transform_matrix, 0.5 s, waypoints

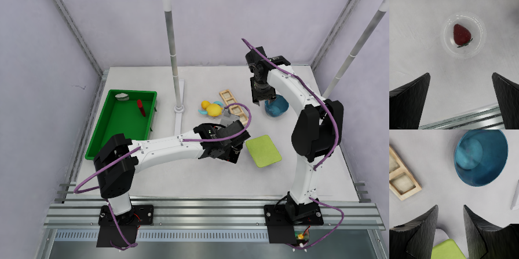R 421 -237 137, 36 -27 -89, -5 -96 27, 34. L 216 -51 108, 52 -21 -83, -37 -93 0, 85. Camera -118 20 847, 50 3 -87, 0 -100 -4
right matrix: 0.931 -0.051 0.362 0.421 0.053 -0.961 -0.272 -0.237 0.362 0.272 -0.892 0.137; gripper: 0.034
left matrix: 0.769 -0.373 0.520 0.216 -0.311 -0.928 -0.206 -0.051 0.559 -0.003 -0.829 0.108; gripper: 0.085

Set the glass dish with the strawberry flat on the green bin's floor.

right matrix: 0.927 0.015 0.375 0.444 0.119 -0.959 -0.256 -0.253 0.356 0.282 -0.891 0.105
left matrix: 0.767 -0.408 0.495 0.228 -0.340 -0.913 -0.226 -0.062 0.544 0.005 -0.839 0.084
